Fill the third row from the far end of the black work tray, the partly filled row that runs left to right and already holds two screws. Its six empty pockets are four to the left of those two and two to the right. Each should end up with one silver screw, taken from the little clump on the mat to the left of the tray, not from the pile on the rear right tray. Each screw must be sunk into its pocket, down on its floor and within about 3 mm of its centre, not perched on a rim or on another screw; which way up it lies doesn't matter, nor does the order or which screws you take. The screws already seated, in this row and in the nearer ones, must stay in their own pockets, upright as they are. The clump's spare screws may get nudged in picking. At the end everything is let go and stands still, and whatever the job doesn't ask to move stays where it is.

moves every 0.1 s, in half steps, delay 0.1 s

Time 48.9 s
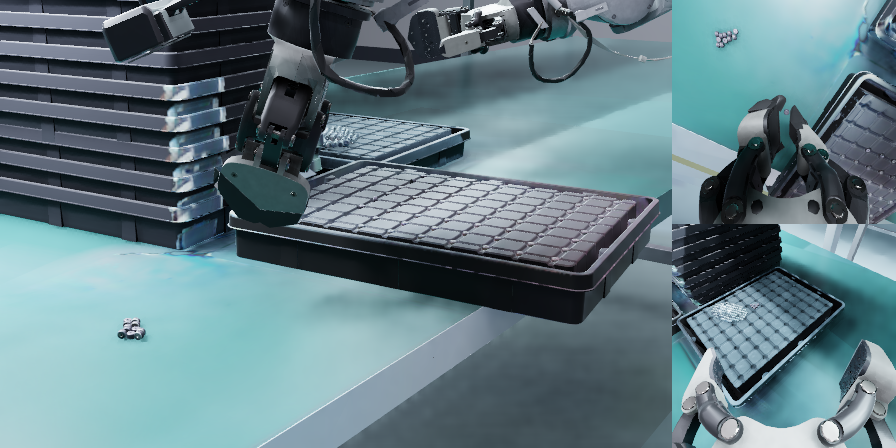C517 R522526525405524481480499598121e643468508 L488543401471596504512499599004e570485352

L566504582500552502500
L561504577502546500500e494494487
L543502556502526500500e489496494
L526498534500508502500
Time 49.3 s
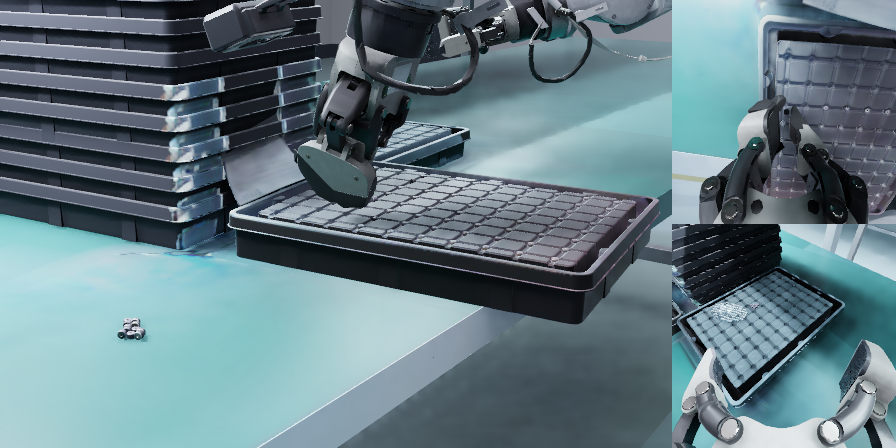C517 R522526525405524481480499598121e643468508 L500544417474595515544498590004e571485350

L509498519
L504498512
hold
hold
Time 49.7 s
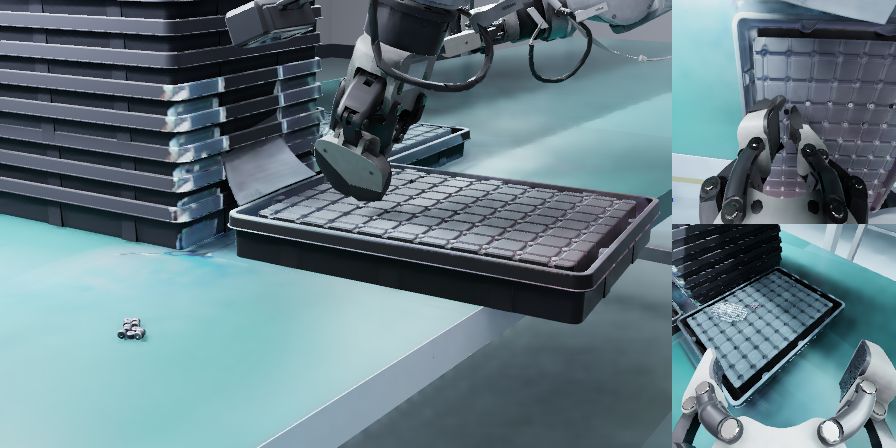C517 R522526525405524481480499598121e643468508 L503544420473595515546499589004e571485350

hold
L498506502
L497512505
L499514504
L501512504
L500512502e487496494
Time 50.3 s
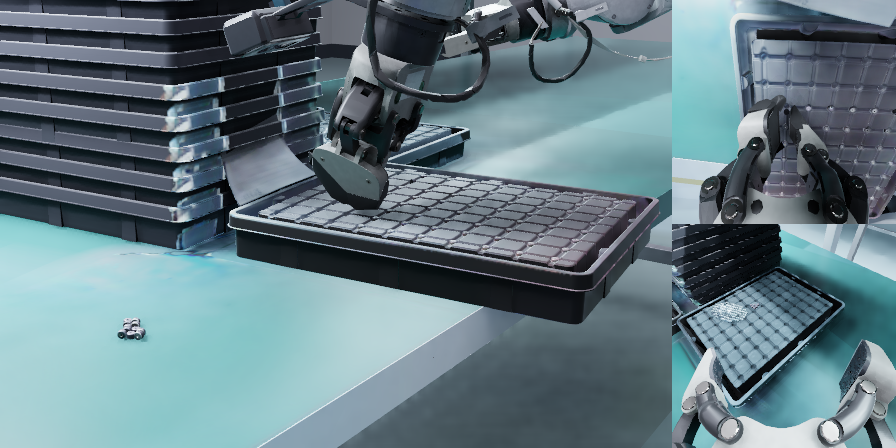C517 R522526525405524481480499598121e643468508 L502546420473595515546499589004e570485351

L500510502e485494492
L497506496
hold
hold
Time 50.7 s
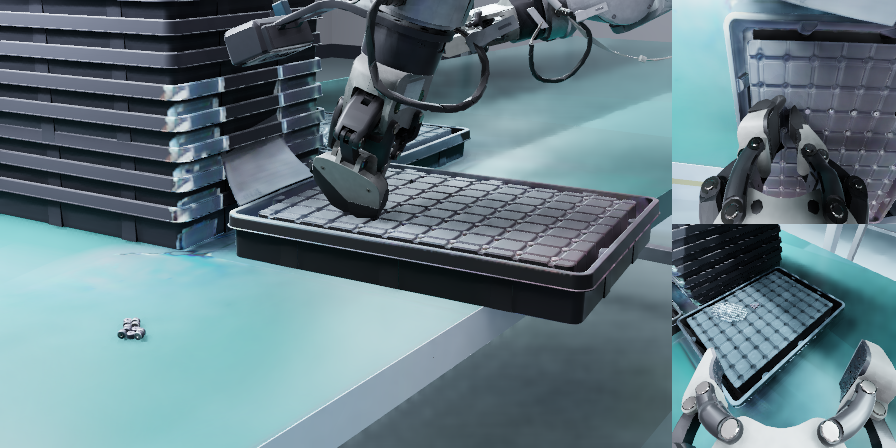C517 R522526525405524481480499598121e643468508 L502547421473595515546499589004e569484350

L500502500500500500514
L500502500500500500505
hold
hold
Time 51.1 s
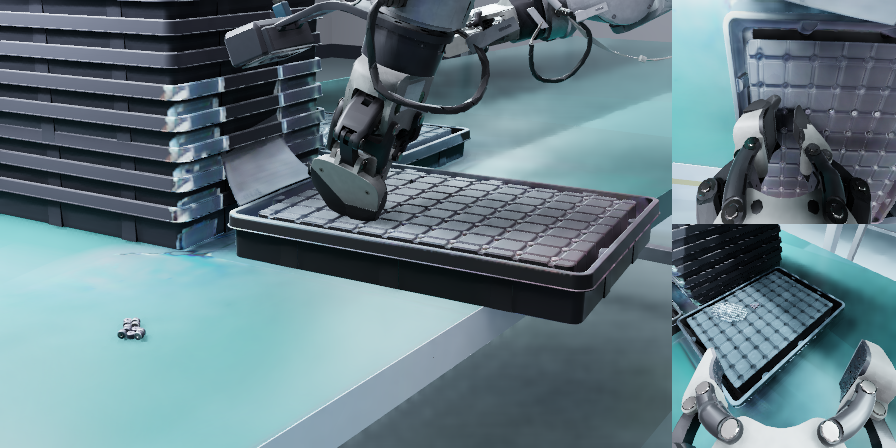C517 R522526525405524481480499598121e643468508 L502547421473595515546499589010e569484350

hold
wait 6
L494486491
L489474482
L463476449500494500500
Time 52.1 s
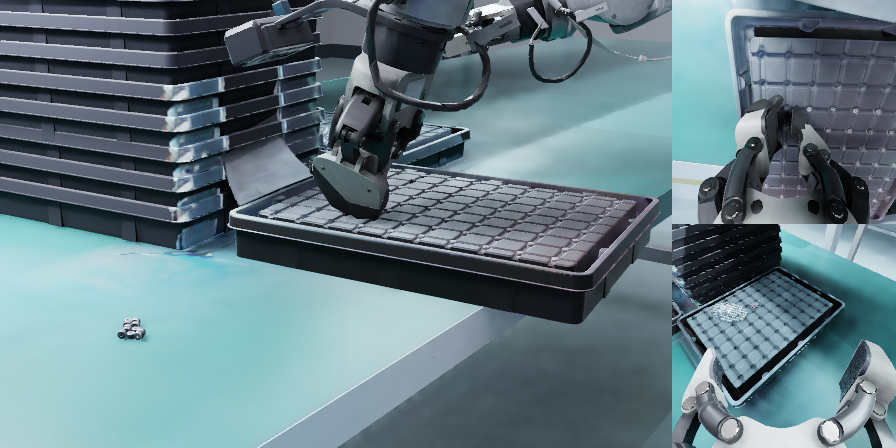C517 R522526525405524481480499598121e643468508 L502546420474595515546499589008e569484349

L446486420500488500500
L435494397498482500500
L434498393498482500500e483474458
L432502394498482500500e479474461
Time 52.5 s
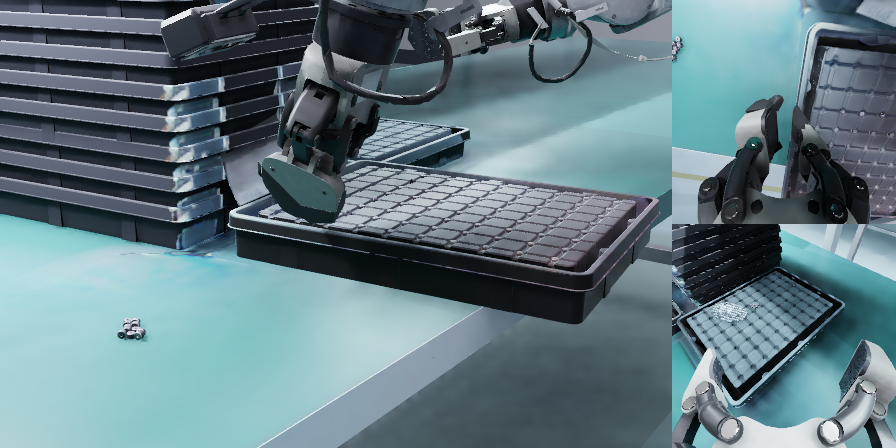C517 R522526525405524481480499598121e643468508 L492544404473595513538498592008e567481343

L430504392498482500500
L434514403498484498500
L437526411498484498500
L457532444500490500500
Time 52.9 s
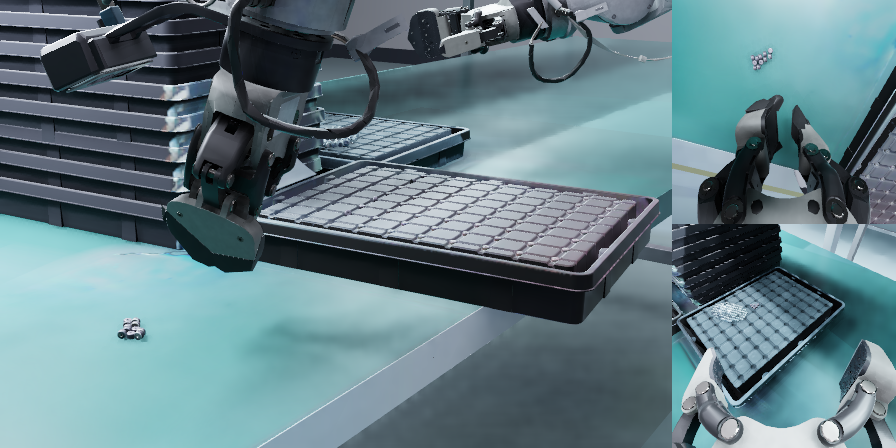C517 R522526525405524481480499598121e643468508 L479547384473596509527499596008e564477337

L475534472
L493520495
L498506502
L499500506
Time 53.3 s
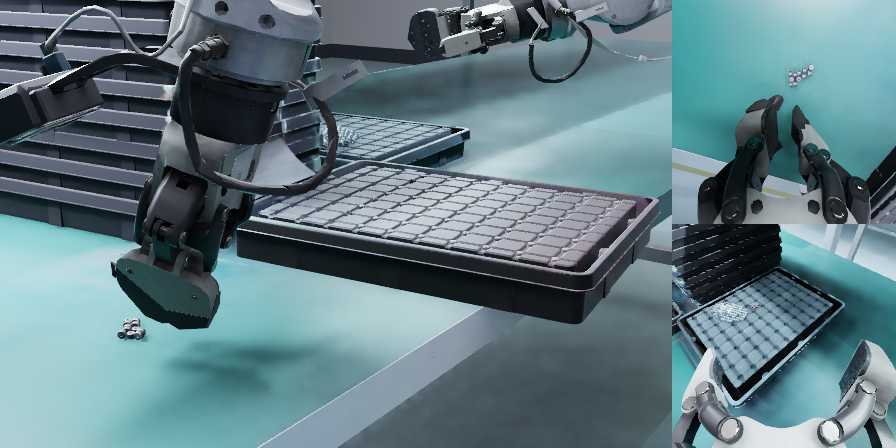C517 R522526525405524481480499598121e643468508 L474552378472596508524499597008e562477338

L501500504
L501500504
L501500504
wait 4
L492508503
L485516505
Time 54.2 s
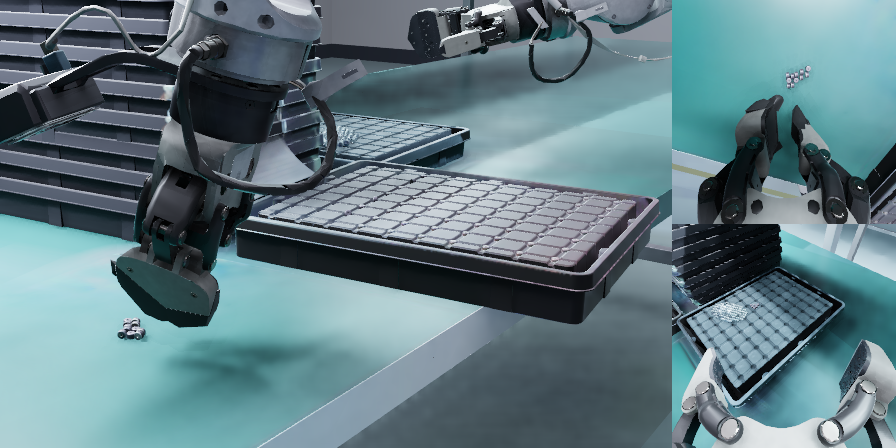C517 R522526525405524481480499598121e643468508 L474552378472596508524499597008e561477339

L485514505
L488512502
L490512502
L492510501
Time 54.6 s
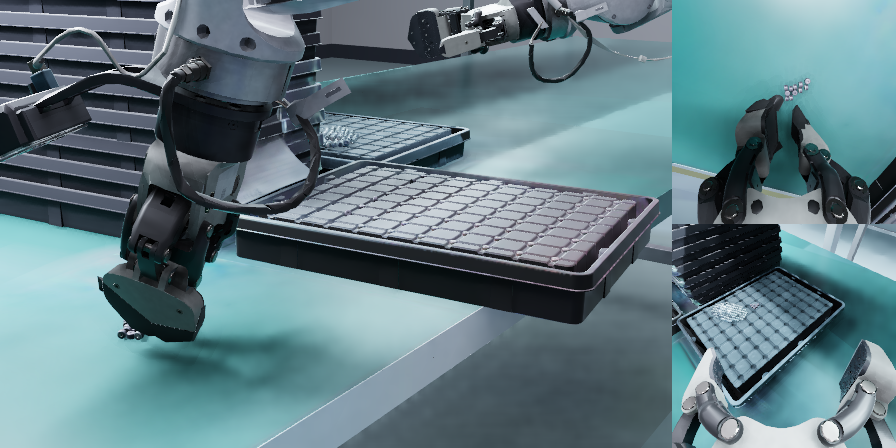C517 R522526525405524481480499598121e643468508 L472555379473596508524498597008e560478341

L492508501
L490506502
L488502502
L488500502
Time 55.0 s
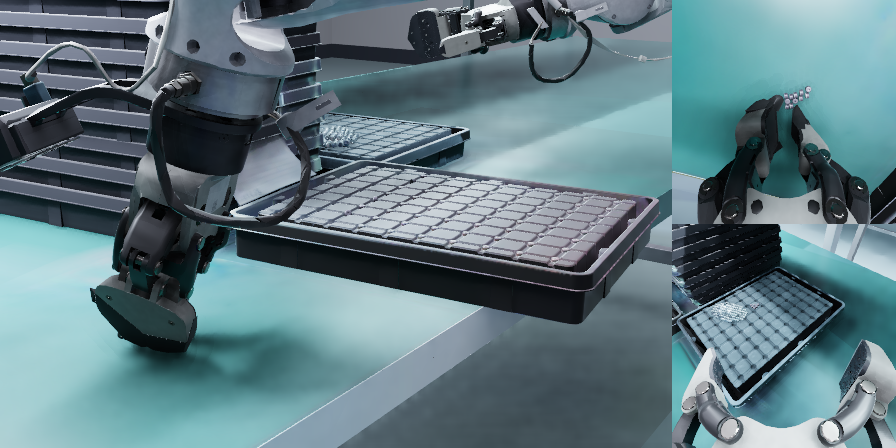C517 R522526525405524481480499598121e643468508 L470556380473596508524498597008e558478342

L492500499
hold
hold
hold
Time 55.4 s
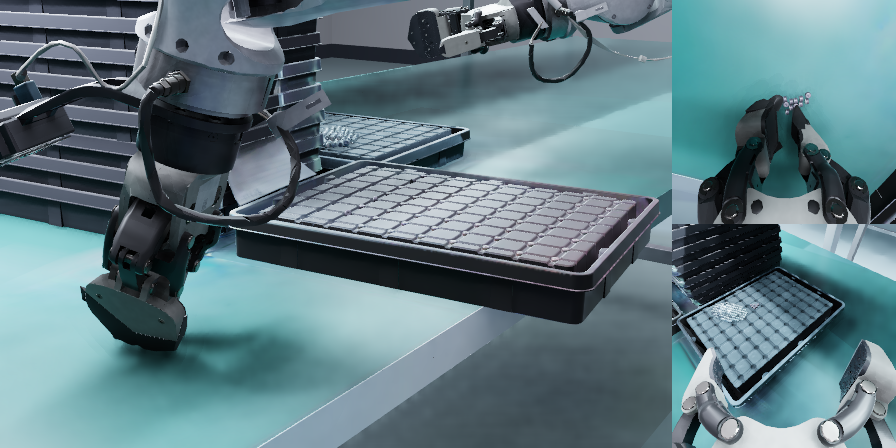C517 R522526525405524481480499598121e643468508 L469556380473596508524498597008e557478343

hold
hold
L500500500498500500495
L500500500498500500495
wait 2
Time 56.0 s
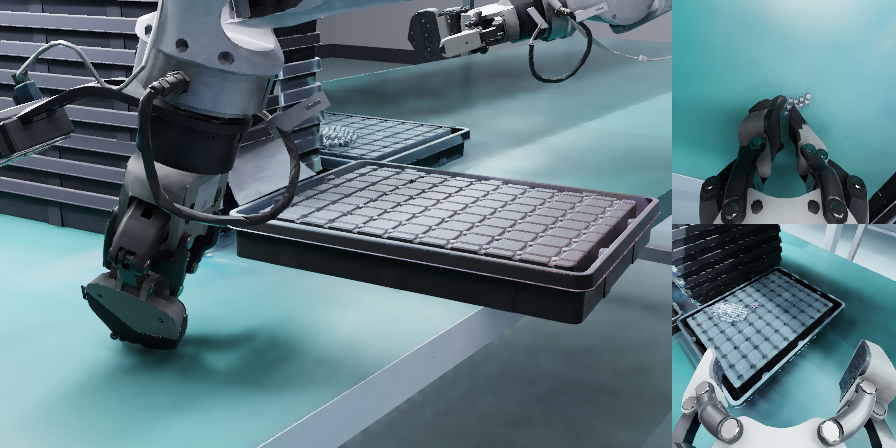C517 R522526525405524481480499598121e643468508 L469556380472596508524499597003e557478343

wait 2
L504486499500500500508
L508472499
L511460494
L513454492
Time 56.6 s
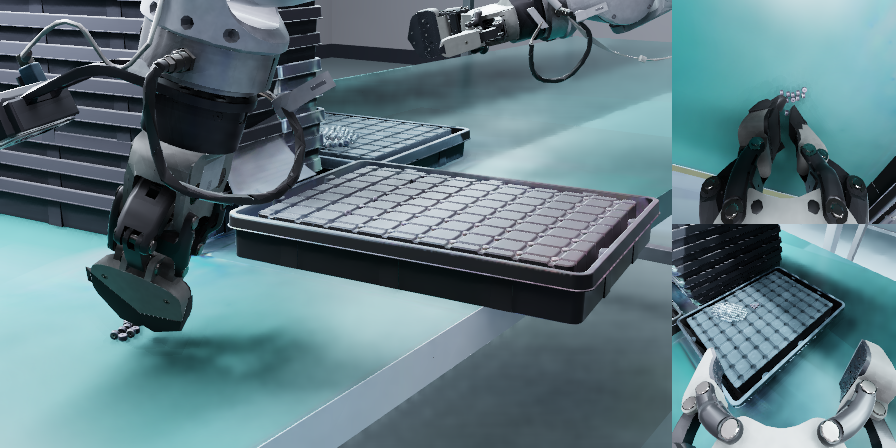C517 R522526525405524481480499598121e643468508 L470553380473596508524499597003e558478342

L507470495
L501490496
L504502497
hold
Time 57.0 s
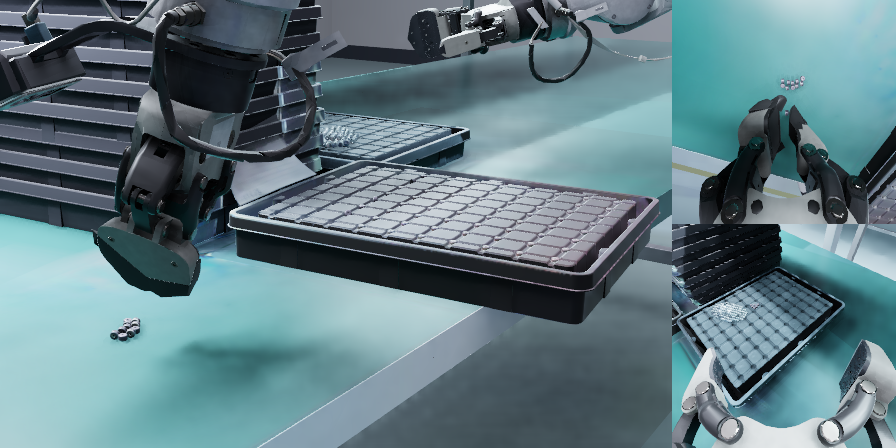C517 R522526525405524481480499598121e643468508 L471548380472596508524499597003e559477339

hold
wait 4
L503486506
L508472511
L528472538500508502500
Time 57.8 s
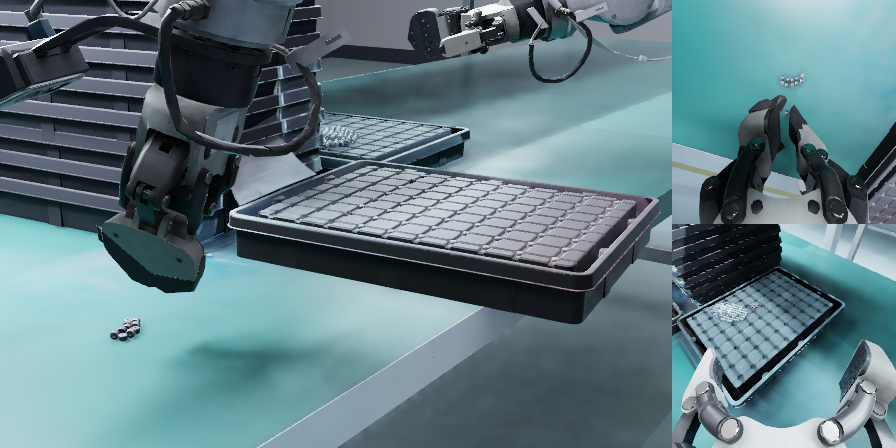C517 R522526525405524481480499598121e643468508 L472546380473596508524499597003e560476339

L546480559500512502500
L565494579502518500500
L569502586502520500500
L572506592500520500500e508508509
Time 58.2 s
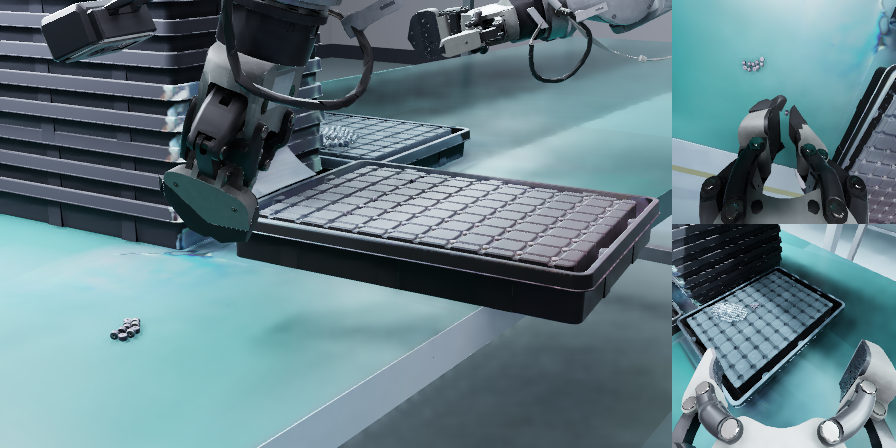C517 R522526525405524481480499598121e643468508 L481542392472595510532499595003e563477338

L572506592500520500500e504508512
L564504585500518500500
L559502578502514500500
L544504560502510500500
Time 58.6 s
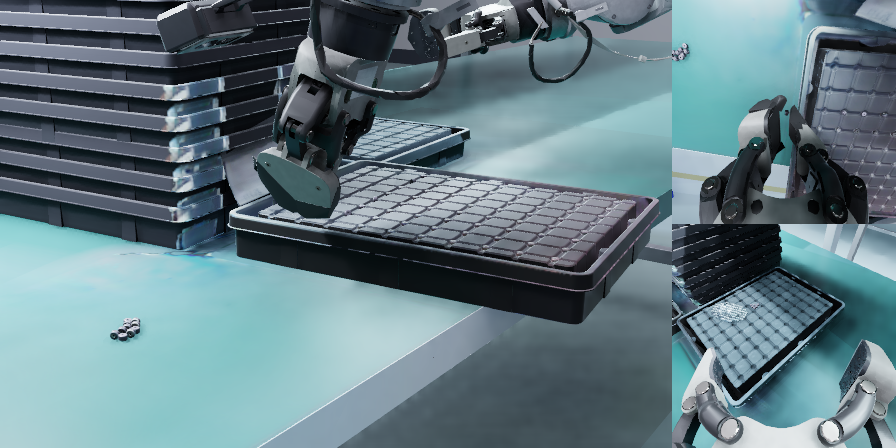C517 R522526525405524481480499598121e643468508 L494543408473595513543500590003e564479341

L531504542
L515502520
L508500509e491496497
Le491496495
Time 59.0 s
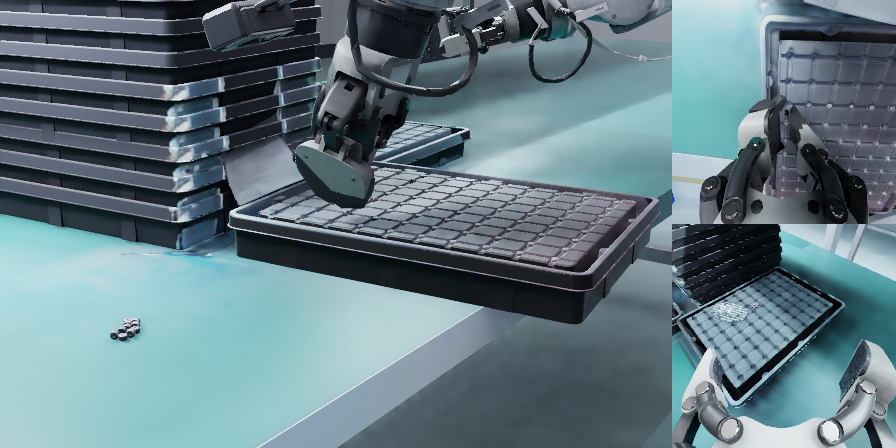C517 R522526525405524481480499598121e643468508 L499544415474595515546499589003e565481343

hold
hold
hold
L499506504
L499510504
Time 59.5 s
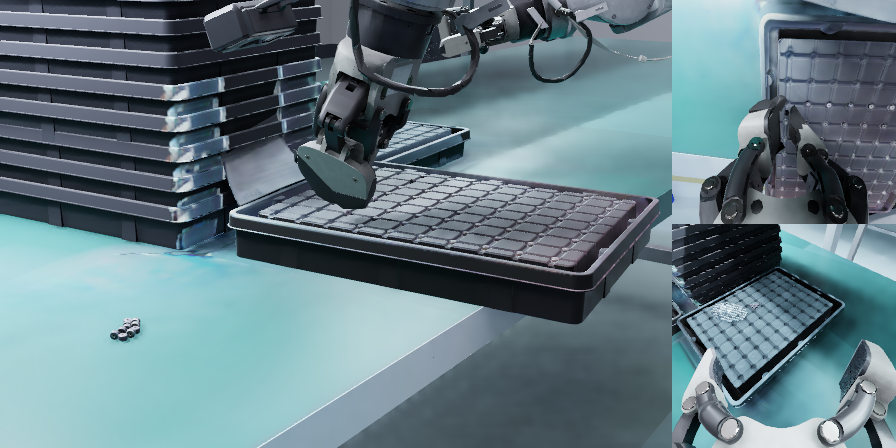C517 R522526525405524481480499598121e643468508 L499544415473595515546499589003e564480343

L499514504
L498514502
L500514502
L500510502e489494496
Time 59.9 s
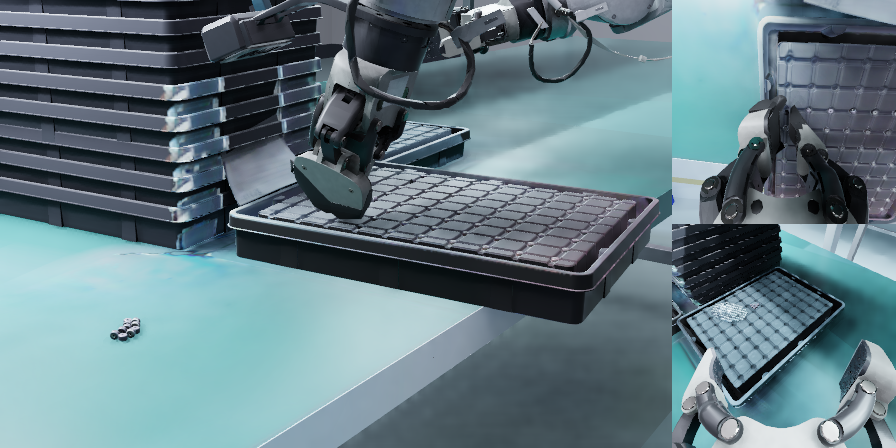C517 R522526525405524481480499598121e643468508 L499546415473595515546499589003e564480343

L502508502e487494494
L499504496
hold
hold
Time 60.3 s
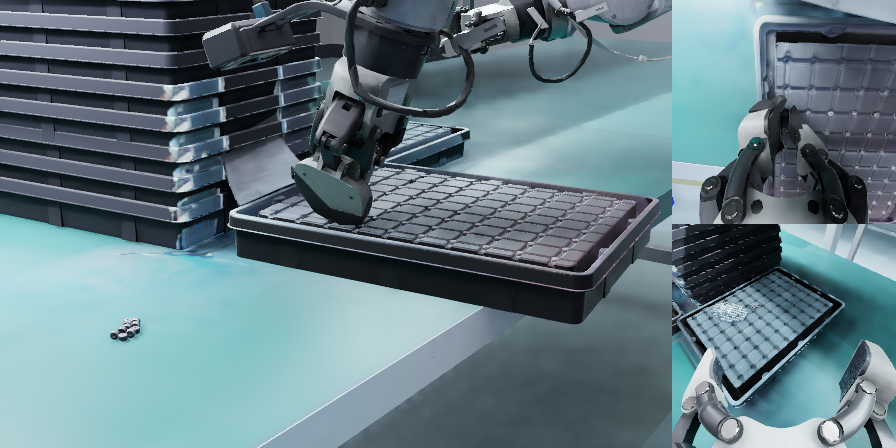C517 R522526525405524481480499598121e643468508 L499547416473595515546499589003e563480343

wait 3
L500500500500500500514
L500500500500500500506
hold
hold
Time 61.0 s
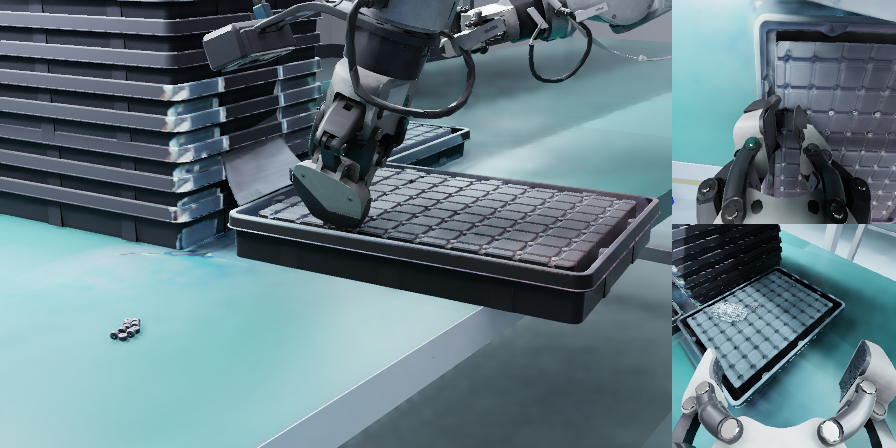C517 R522526525405524481480499598121e643468508 L499547416473595515546499589010e563480343

hold
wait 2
L500484500
L502468500
L517444505500502502500
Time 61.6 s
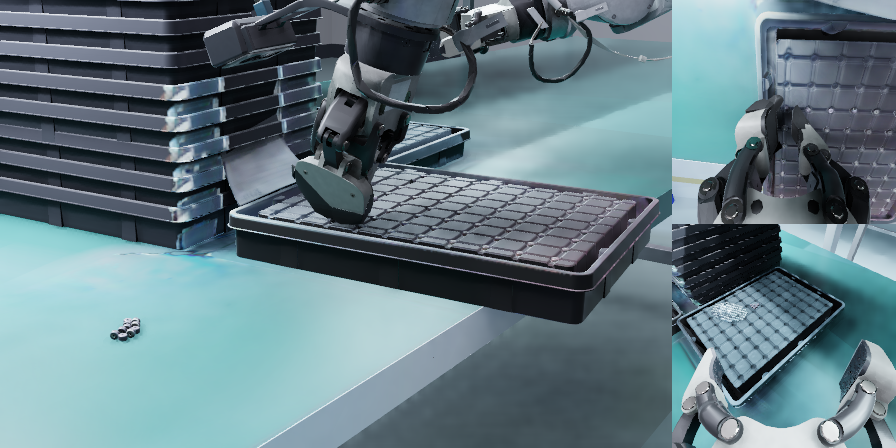C517 R522526525405524481480499598121e643468508 L500546416474595515546499589008e563479342

L532428507503504504500
L547430513503508506540
L557438511503508504540e497476466
L550456510502506502540e489478471
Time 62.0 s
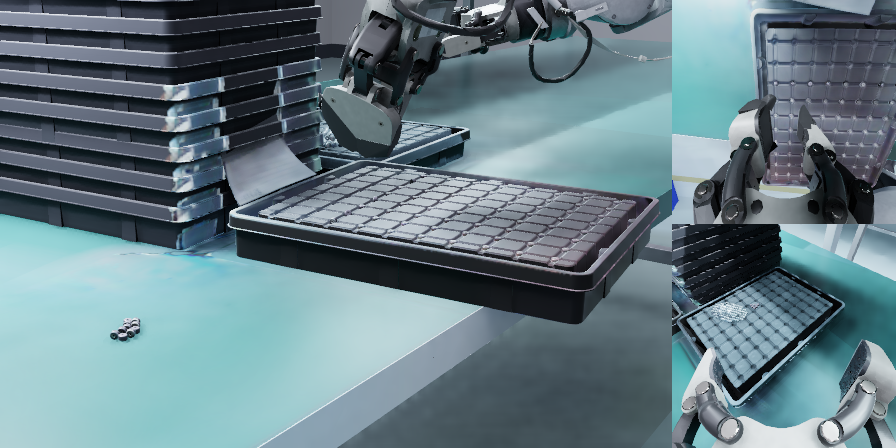C517 R522526525405524481480499598121e643468508 L506533417472595517548499588030e563477338

L531468505501504504540
L514486502500502502540
L506496501500502500540
L502500500500500500538
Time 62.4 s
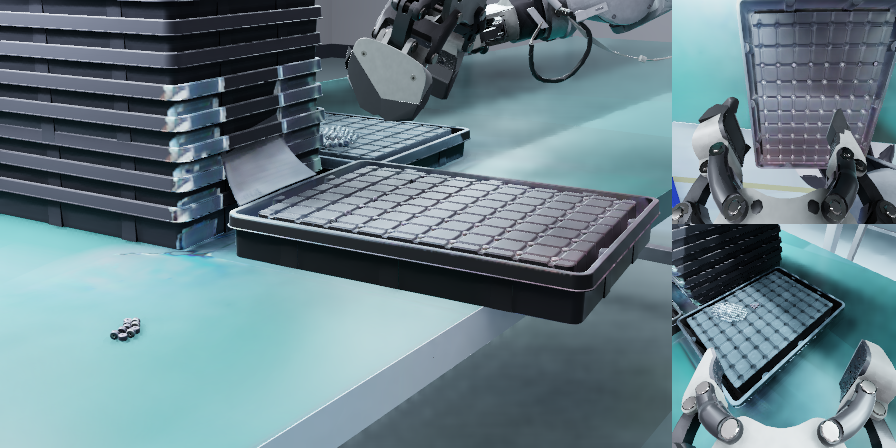C517 R522526525405524481480499598121e643468508 L512527418471594518550499587088e562474334

L502500500500500500525
L502500500500500500511
hold
hold
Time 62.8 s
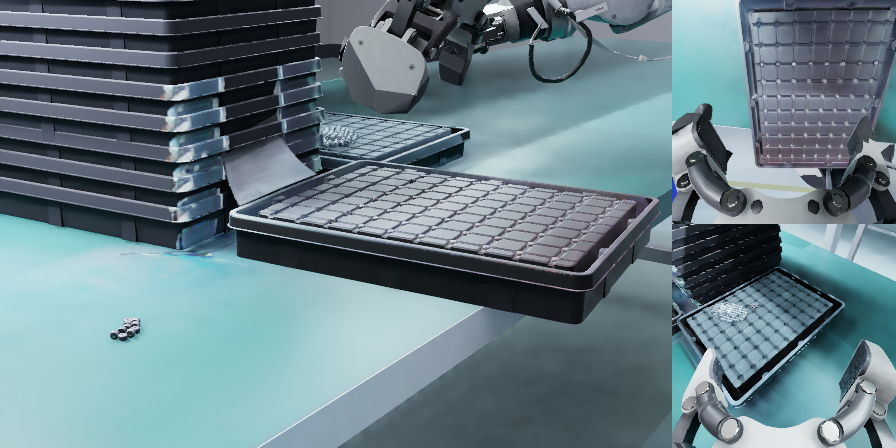C517 R522526525405524481480499598121e643468508 L512527418471594518550499587120e562474334

hold
hold
hold
hold
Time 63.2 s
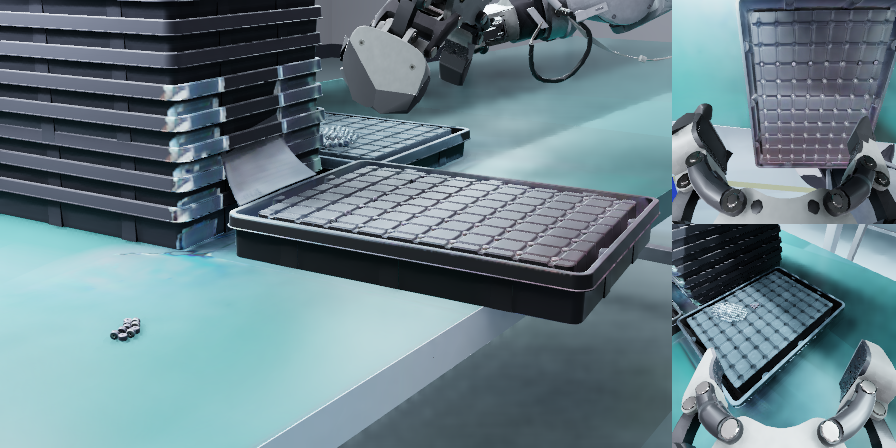C517 R522526525405524481480499598121e643468508 L512527418471594518550499587120e562474334

hold
hold
hold
hold
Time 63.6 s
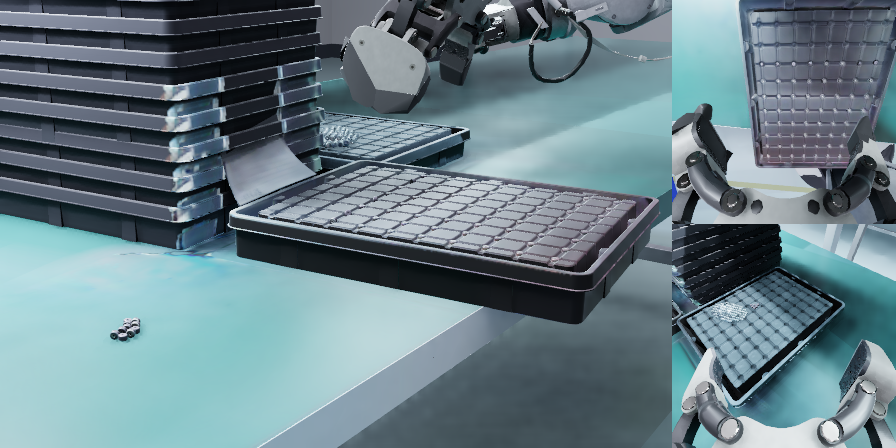C517 R522526525405524481480499598121e643468508 L512527418471594518550499587120e562474334

hold
hold
hold
hold
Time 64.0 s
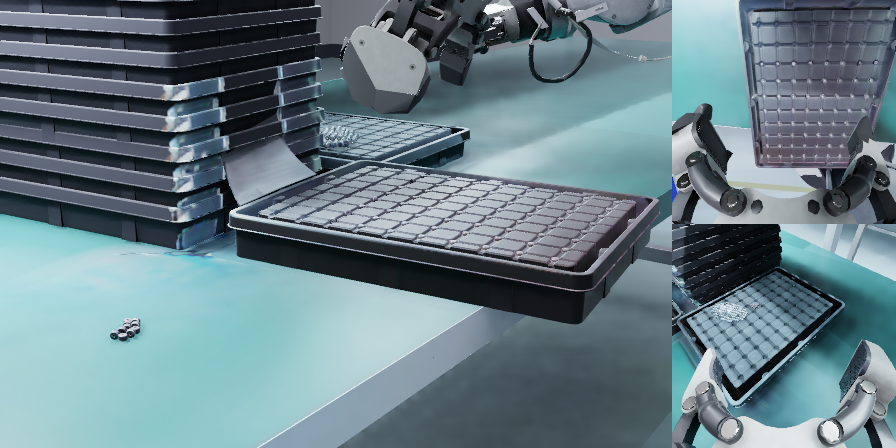C517 R522526525405524481480499598121e643468508 L512527418471594518550499587120e562474334

done
